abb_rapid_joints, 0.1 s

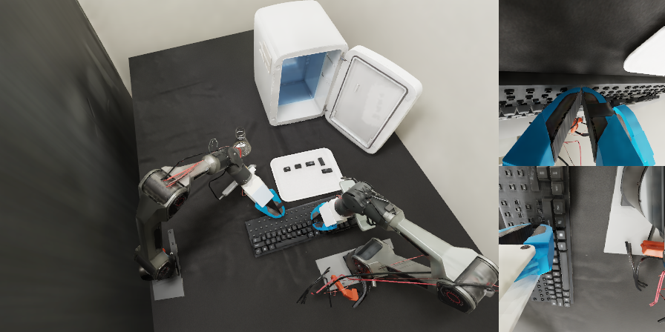R joints 18 58 -36 0 65 -112, 139 -200 43, 7 6 -100, -96 -26 -8, 13. L joints 35 114 -70 -51 61 93, 173 -76 31, -40 -56 -73, 64 -74 22, 0. Camera -135 26 955, 48 0 -88, -2 -100 -2
T_ROB_R: MoveAbsJ [18.3,58.2,-35.9,0.4,65.4,-112.1], vmax, fine, tool0;
T_ROB_R: g_MoveTo 12.9;
T_ROB_L: MoveAbsJ [35.2,113.7,-69.9,-51.3,61.5,92.6], vmax, fine, tool0;
T_ROB_L: g_MoveTo 0.0;

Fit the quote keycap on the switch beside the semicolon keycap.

T_ROB_R: MoveAbsJ [19.8,59.6,-36.2,-0.1,64.9,-110.1], vmax, fine, tool0;
T_ROB_R: g_MoveTo 7.8;
T_ROB_L: MoveAbsJ [34.4,115.7,-69.3,-50.3,59.3,92.4], vmax, fine, tool0;
